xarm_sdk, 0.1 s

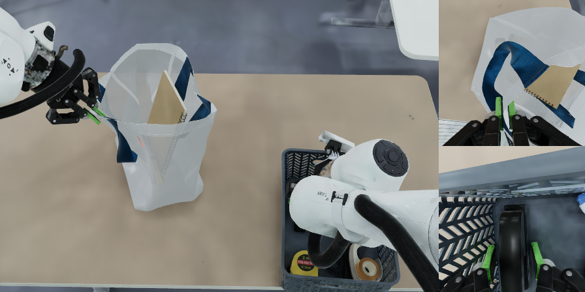R 444 -212 31, 29 28 -92, -8 -95 -31, 45. L 535 230 228, 9 -43 -90, 66 -65 38, 7. Camera -97 -26 1045, 56 0 -83, 0 -100 0
right.set_servo_cartesian([443.7, -212.2, 31.4, -161.1, -14.5, -9.4])
right.set_gripper_position(475)
left.set_servo_cartesian([535.4, 230.4, 227.8, 157.0, 12.8, 39.9])
left.set_gripper_position(77)

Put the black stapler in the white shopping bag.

right.set_servo_cartesian([444.0, -212.0, 30.9, -161.2, -14.1, -9.4])
right.set_gripper_position(49)
left.set_servo_cartesian([535.2, 230.4, 227.6, 157.0, 12.8, 39.9])
left.set_gripper_position(0)
